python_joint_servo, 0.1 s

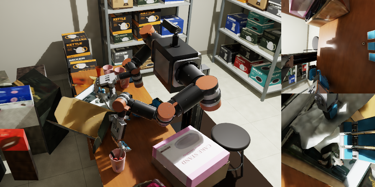R joints 149 -108 -1 71 -17 -101 -91, 478 -122 177, -12 3 -99, -70 71 10, 18, tips -99 -69 134, -90 -98 127, -65 -114 123, -40 -130 120. L joints -161 -78 -32 60 -48 -93 131, 415 234 156, -91 -23 -35, 18 55 -82, 139, tips -104 38 147, -155 202 129, -123 216 130, -93 232 128. Camera 786 1472 1305, -28 -78 -56, -94 34 0
right.servo_j([2.606, -1.889, -0.009, 1.243, -0.302, -1.763, -1.581])
right.gripper.move(0.018)
right.move_thumb(-0.099, -0.069, 0.134)
right.move_index(-0.090, -0.098, 0.127)
right.move_middle(-0.065, -0.114, 0.123)
right.move_ring(-0.040, -0.130, 0.120)
left.servo_j([-2.813, -1.366, -0.565, 1.043, -0.844, -1.631, 2.284])
left.gripper.move(0.139)
left.move_thumb(-0.104, 0.038, 0.147)
left.move_index(-0.155, 0.202, 0.129)
left.move_middle(-0.123, 0.216, 0.130)
left.move_ring(-0.093, 0.232, 0.128)

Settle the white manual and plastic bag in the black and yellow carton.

right.servo_j([2.605, -1.888, -0.012, 1.236, -0.300, -1.757, -1.577])
right.gripper.move(0.022)
right.move_index(-0.090, -0.097, 0.126)
right.move_middle(-0.065, -0.113, 0.123)
left.gripper.move(0.142)
left.move_index(-0.154, 0.201, 0.130)
left.move_middle(-0.123, 0.215, 0.130)
